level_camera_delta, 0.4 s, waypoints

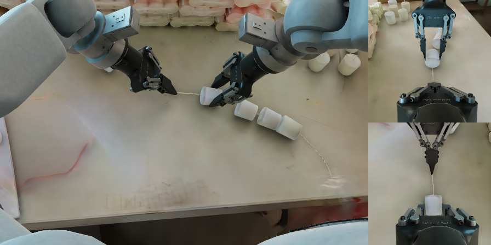R 193 840 466, -36 93 2, 6 0 100, 36. L 114 839 467, 70 71 -3, -3 0 -100, 0. Camera 861, 14 89 43, 99 -16 0

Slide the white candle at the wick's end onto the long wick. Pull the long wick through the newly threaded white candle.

R509500497500500500492 L489501499500500500499
